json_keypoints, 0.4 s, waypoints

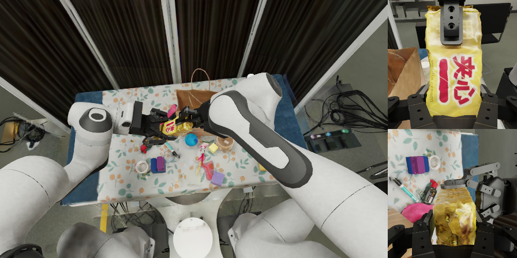R 373 -27 361, 8 70 -71, 9 70 71, 43. L 376 18 311, -10 -90 -43, -99 11 0, 49. Camera 61 -36 1045, 39 -3 -92, -11 -99 -2
{"right": {"points": [362.8, -111.4, 445.9, 369.9, -49.1, 338.9, 375.3, -5.0, 383.4]}, "left": {"points": [387.8, 126.1, 362.2, 341.8, 22.0, 311.0, 410.0, 14.5, 311.0]}}

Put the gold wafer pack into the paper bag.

{"right": {"points": [360.5, -110.5, 447.7, 368.4, -48.8, 340.5, 372.9, -4.7, 384.4]}, "left": {"points": [385.6, 126.7, 363.5, 329.3, 23.3, 313.1, 418.5, 13.7, 313.0]}}
